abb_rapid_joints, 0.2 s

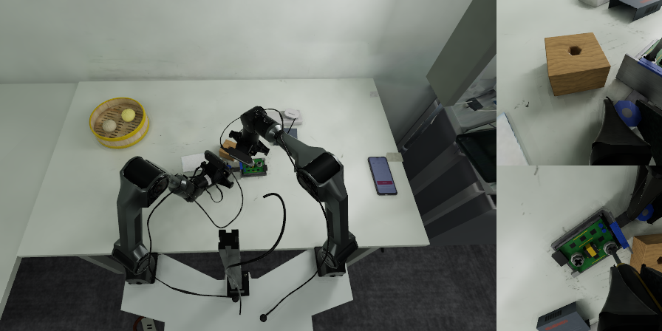R joints 36 118 -97 0 67 -116, 357 -42 108, 11 8 -99, 47 87 12, 23. L joints -36 115 -37 6 -43 -1, 345 29 19, 65 -56 -52, -65 -76 0, 24. Camera -189 -16 972, 49 -3 -87, -3 -100 1
T_ROB_R: MoveAbsJ [35.5,117.8,-97.1,-0.2,67.5,-115.6], vmax, fine, tool0;
T_ROB_R: g_MoveTo 23.0;
T_ROB_L: MoveAbsJ [-35.8,114.8,-36.8,5.6,-43.5,-1.2], vmax, fine, tool0;
T_ROB_L: g_MoveTo 23.9;

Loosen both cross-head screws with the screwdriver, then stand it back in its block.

T_ROB_R: MoveAbsJ [35.6,116.7,-99.3,-0.6,70.2,-114.5], vmax, fine, tool0;
T_ROB_R: g_MoveTo 0.0;
T_ROB_L: g_MoveTo 0.0;
